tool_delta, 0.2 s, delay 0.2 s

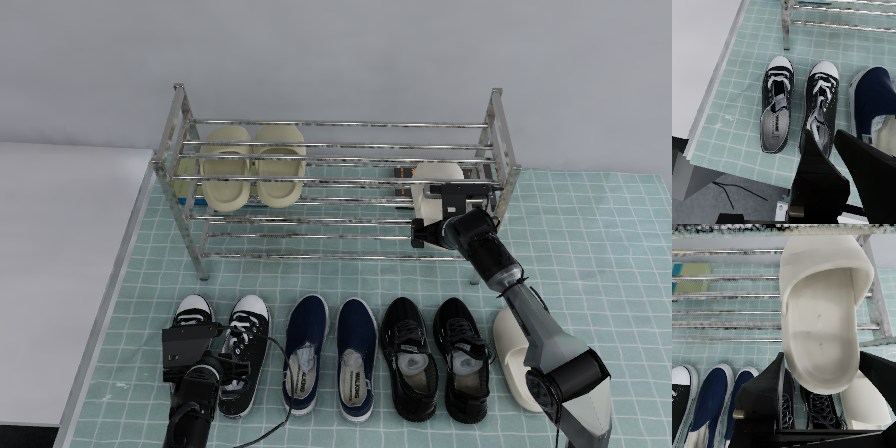R 211 885 648, 1 83 56, 100 -1 0, 91. L -230 963 414, -12 81 58, 99 7 11, 32. Camera 1126, 0 80 61, 100 0 0

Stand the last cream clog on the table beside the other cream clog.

R447499463500502500483 L500500500500500500499
